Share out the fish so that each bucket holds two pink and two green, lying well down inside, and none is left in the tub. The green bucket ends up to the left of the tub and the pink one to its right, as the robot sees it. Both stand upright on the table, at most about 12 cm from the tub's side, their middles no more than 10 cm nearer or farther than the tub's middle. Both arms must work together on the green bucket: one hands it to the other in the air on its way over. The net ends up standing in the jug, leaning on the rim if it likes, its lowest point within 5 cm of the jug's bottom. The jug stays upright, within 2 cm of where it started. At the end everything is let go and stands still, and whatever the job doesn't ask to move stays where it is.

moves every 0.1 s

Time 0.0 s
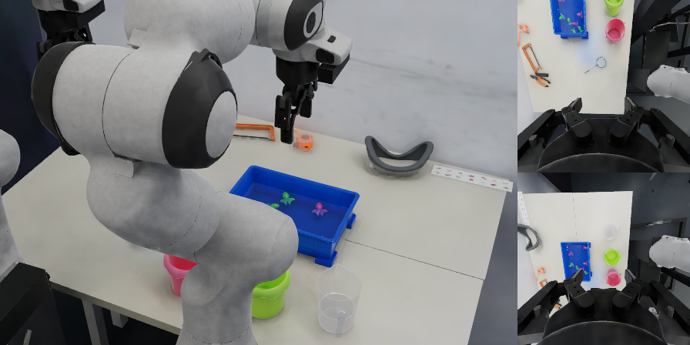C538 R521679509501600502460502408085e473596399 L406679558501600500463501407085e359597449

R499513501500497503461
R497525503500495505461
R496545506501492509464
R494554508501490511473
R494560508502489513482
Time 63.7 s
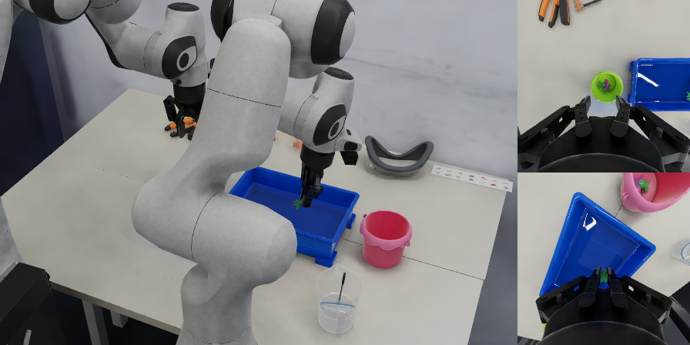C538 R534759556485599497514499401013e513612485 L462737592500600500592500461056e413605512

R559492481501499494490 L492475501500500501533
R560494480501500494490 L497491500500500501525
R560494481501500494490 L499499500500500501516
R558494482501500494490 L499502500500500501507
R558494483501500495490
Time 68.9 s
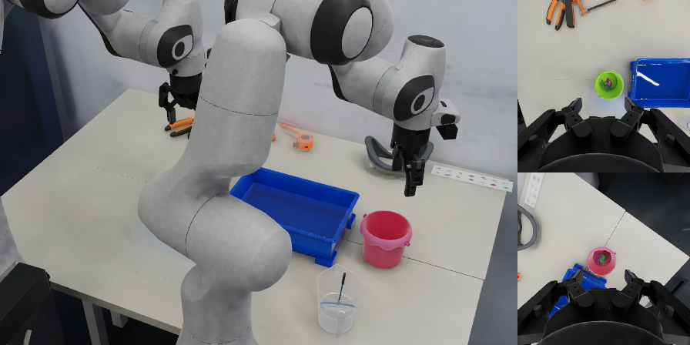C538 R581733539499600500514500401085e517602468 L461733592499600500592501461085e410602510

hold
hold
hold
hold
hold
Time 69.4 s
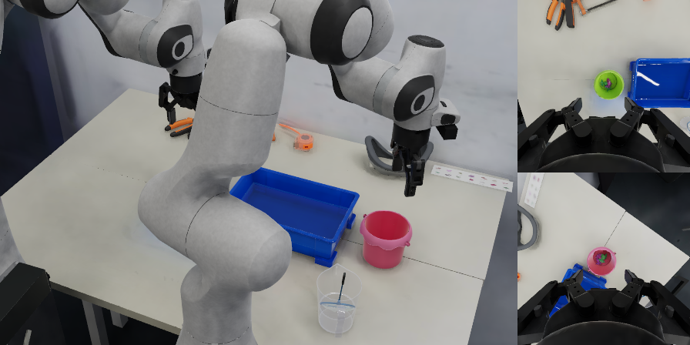C538 R581733539499600500514500401085e517602468 L461733592499600500592501461085e410602510

done
